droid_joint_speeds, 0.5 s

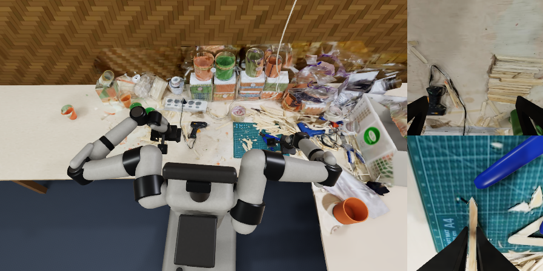R joints -34 69 -58 -85 -11 5 -50, 366 -419 15, 1 1 -100, 100 -3 1, 8. L joints -4 73 -6 -141 -23 -50 -92, 315 178 179, 2 -1 -100, -1 100 -1, 89. Camera -199 -22 1207, 47 3 -88, 6 -100 0

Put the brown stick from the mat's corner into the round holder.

[-0.14, 0.08, 0.14, -0.18, 0.64, 0.03, -0.05, 0.97, 0.00, 0.00, 0.00, 0.00, 0.00, 0.00, 0.00, 0.01]
